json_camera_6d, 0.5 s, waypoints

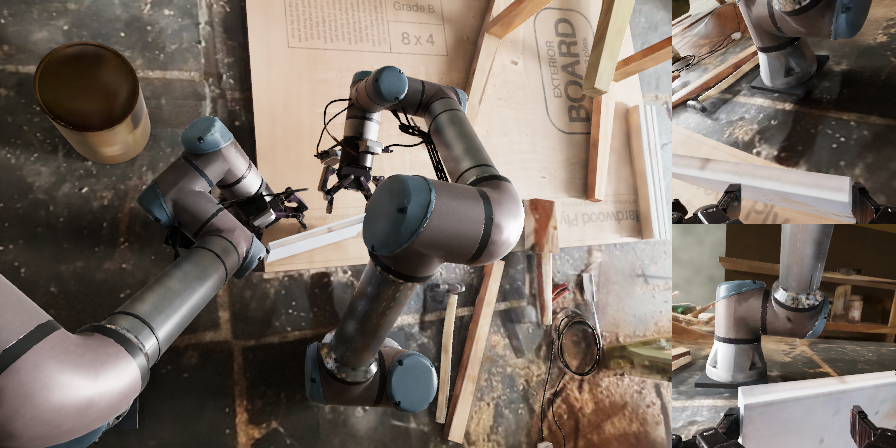R 26 -16 1061, -15 99 2, -93 -14 -35, 88. L -107 31 1006, 37 58 72, -83 55 -2, 88. Camera 1136, 28 -14 -95
{"right": {"position": [0.026, -0.016, 1.061], "rotation": [0.340, 0.067, -0.938, -0.928, -0.138, -0.346], "gripper": 0.088}, "left": {"position": [-0.107, 0.031, 1.006], "rotation": [0.410, 0.596, -0.690, -0.833, 0.553, -0.017], "gripper": 0.088}}

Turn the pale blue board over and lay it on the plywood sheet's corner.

{"right": {"position": [0.021, -0.007, 1.065], "rotation": [0.321, -0.006, -0.947, -0.941, -0.117, -0.318], "gripper": 0.088}, "left": {"position": [-0.107, 0.041, 1.009], "rotation": [0.424, 0.539, -0.728, -0.804, 0.594, -0.028], "gripper": 0.087}}
